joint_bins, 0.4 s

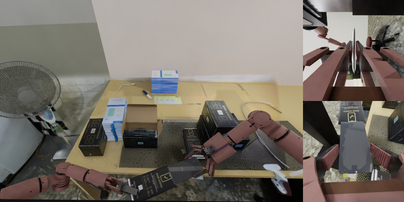R joints -74 56 74 -106 88 85 -66, 301 -159 103, -22 67 -70, 95 31 0, 72. L joints -80 -82 124 -76 65 -66 36, 210 76 98, -27 -96 0, 1 0 -100, 7. Torso joints 139. Base. Camera 58 0 688, 76 1 -65, 1 -100 -1

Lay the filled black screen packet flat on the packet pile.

134 144 118 124 112 126 142 99 128 128 128 128 128 128 127 0 128 128 128 128
